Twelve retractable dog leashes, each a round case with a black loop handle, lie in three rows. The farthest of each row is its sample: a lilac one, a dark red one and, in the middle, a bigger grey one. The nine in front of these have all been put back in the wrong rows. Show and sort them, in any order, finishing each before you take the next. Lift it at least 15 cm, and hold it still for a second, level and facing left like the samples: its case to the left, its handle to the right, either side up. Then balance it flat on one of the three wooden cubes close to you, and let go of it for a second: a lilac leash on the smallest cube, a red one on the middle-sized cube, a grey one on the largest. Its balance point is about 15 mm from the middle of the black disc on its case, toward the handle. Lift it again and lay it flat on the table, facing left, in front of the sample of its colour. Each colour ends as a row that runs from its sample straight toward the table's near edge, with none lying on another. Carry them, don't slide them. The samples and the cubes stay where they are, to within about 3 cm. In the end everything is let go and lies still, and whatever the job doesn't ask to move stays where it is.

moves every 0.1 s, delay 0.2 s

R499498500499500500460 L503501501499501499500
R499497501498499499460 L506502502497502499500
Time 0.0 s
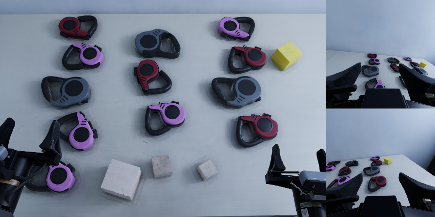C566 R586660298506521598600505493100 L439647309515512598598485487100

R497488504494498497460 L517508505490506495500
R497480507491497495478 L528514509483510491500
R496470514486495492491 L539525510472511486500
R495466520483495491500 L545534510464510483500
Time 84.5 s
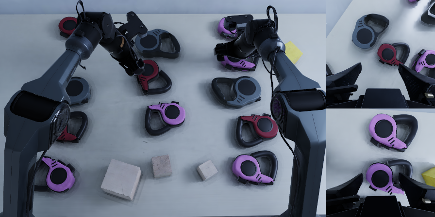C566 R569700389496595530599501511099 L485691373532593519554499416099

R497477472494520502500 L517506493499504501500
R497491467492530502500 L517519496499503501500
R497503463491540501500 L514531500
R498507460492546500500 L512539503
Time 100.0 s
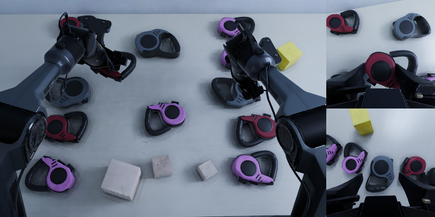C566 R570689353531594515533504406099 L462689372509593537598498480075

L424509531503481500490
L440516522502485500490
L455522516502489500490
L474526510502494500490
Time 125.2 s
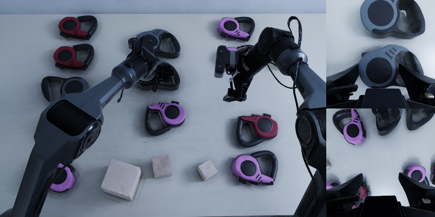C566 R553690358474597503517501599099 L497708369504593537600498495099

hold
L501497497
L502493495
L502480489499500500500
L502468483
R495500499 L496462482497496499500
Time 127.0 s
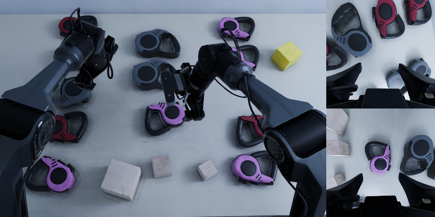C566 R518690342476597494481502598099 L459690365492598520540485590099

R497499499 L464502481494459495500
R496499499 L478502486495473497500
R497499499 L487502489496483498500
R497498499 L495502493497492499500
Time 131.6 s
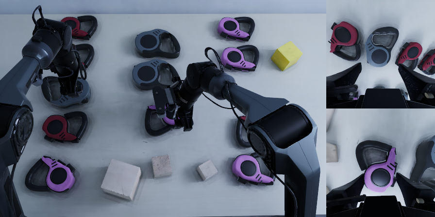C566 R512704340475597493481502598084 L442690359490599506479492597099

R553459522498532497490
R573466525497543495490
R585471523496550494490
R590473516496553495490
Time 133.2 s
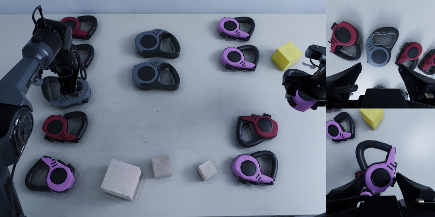C566 R608676335503599511594501465084 L442690359490599506479492597099

R562478442504557495490
R555479439504556494490
R551480437504555493490
R540482442503547494490
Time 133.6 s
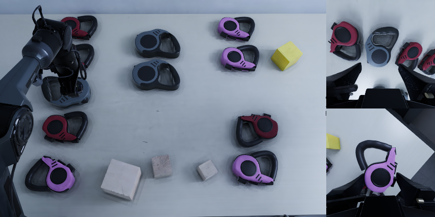C566 R627671316513599508554499416084 L442690359490599506479492597099

R531484449503540494490
R520486464502526495490
R512489476501516496490
R507490486500508497490
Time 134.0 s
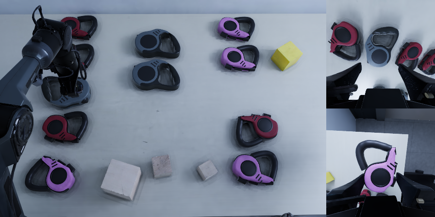C566 R637668299521598502506501400084 L442690359490599506479492597099

R504491490499504498490
R503492491499502498490
R503492491499502498490
R504491492499501497490
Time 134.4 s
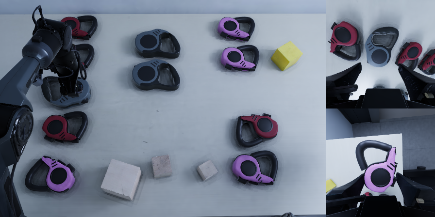C566 R638668296522597501497502400084 L442690359490599506479492597099

R504491492499501497490
R503493494
R502495496
R501497498
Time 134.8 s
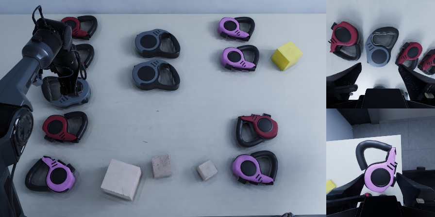C566 R639666295524597501496502400084 L442690359490599506479492597099

R501498500
hold
hold
hold
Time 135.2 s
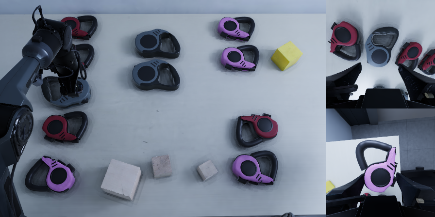C566 R639665294525597500496501400084 L442690359490599506479492597099

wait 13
R497501503500499500490
R494501507501498500490
R480504518501493501490
R466507528501489501490
R446511536500484501490
R433514540500481501490
R424515536501479501490
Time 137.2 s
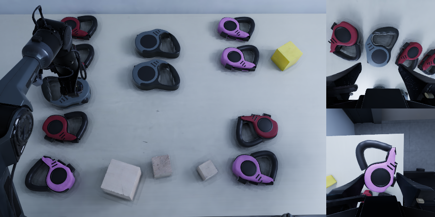C566 R632666300524597502504501400084 L442690359490599506479492597099

R420515530501478501490
R418515520501478501490
R418514512501478501490
R419514502500479501490
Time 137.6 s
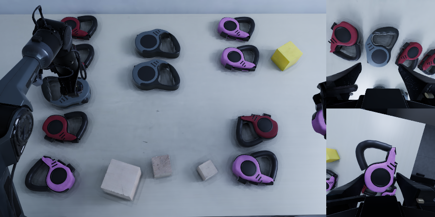C566 R609671313522597508528501404084 L442690359490599506479492597099

R420514495500478501490
R422515486500478501490
R424515479500478500490
R429515471500478500490
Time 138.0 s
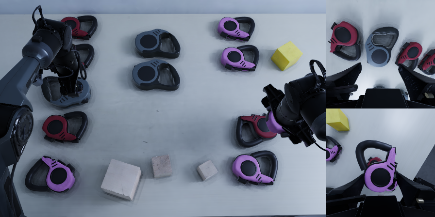C566 R582675315519597513552501415084 L442690359490599506479492597099

R433515465500479500490
R440515458500479500490
R444515454500478500490
R454515453500480500490
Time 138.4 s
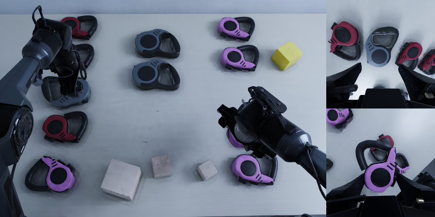C566 R559679308515597517572501431084 L442690359490599506479492597099

R461516453500481500490
R474522463500486499490
R484528473500490499490
R494532485500495499490
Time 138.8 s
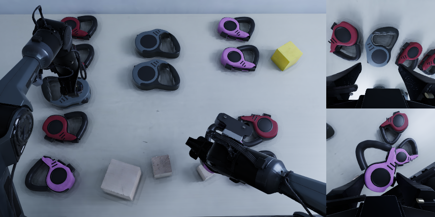C566 R543683294511597521587501450084 L442690359490599506479492597099

R499534492
R502528496
R503523498
R504516498
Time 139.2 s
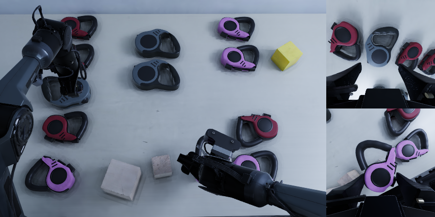C566 R539691290509597523589503455084 L442690359490599506479492597099

R505512497
R505509497
R505507497
R505507497
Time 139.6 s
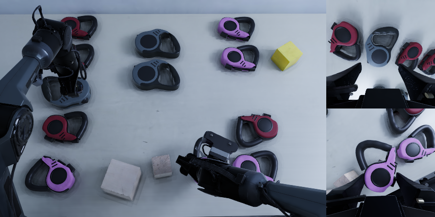C566 R539695290508597524589504455084 L442690359490599506479492597099

R505506497
R505506497
R505505497
R503503498499500499516
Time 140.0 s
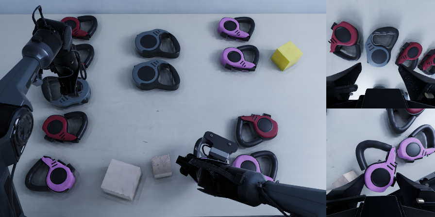C566 R539696290508597523589503455084 L442690359490599506479492597099

R501502499499500499516
R500501500500500500513
hold
hold
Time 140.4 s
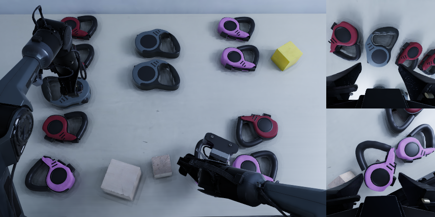C566 R540696290510597522590501455098 L442690359490599506479492597099

hold
hold
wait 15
R500500499500500500460
R500500500500500500460
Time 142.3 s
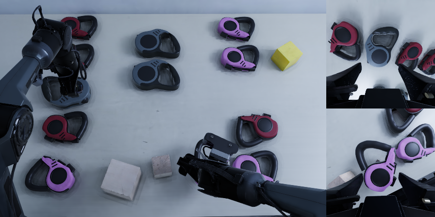C566 R540697290509597523590502455098 L442690359490599506479492597099

R500500500500500500460
R500500499500500500460
R500499500500500500460
R500499500500500500460
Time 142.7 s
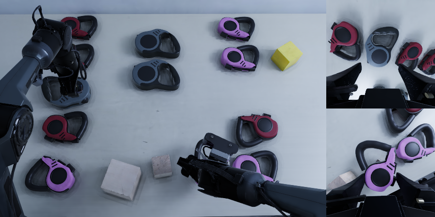C566 R540697290509597523589502455084 L442690359490599506479492597099

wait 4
R500496499
R500493498
R500479498
R500466498
R497458504500503501490
R496457510499505501490
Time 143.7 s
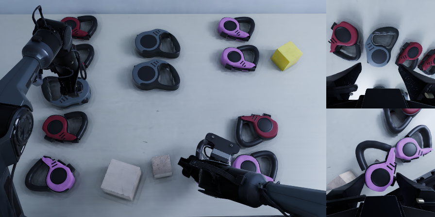C566 R541694289511597522589501455084 L442690359490599506479492597099

R495467525499513502490
R495476538500520503490
R498487553500527504490
R500494562500531503490
